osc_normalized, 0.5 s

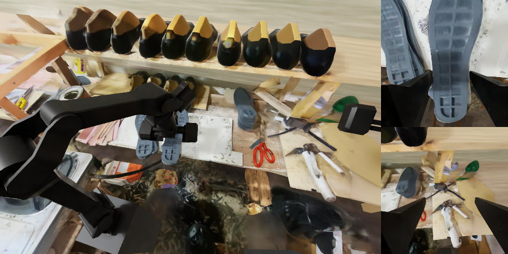R 355 -319 274, 74 -3 -67, -2 -100 1, 86. L 289 187 91, 17 3 -98, 19 -98 0, 66. Camera 3 36 591, 58 16 -80, 26 -97 -1

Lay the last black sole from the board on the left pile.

[0.000, 0.000, 0.000, 0.000, 0.000, 0.000, -1.00, 0.000, 0.635, -0.031, 0.003, 0.037, 0.561, -0.20]
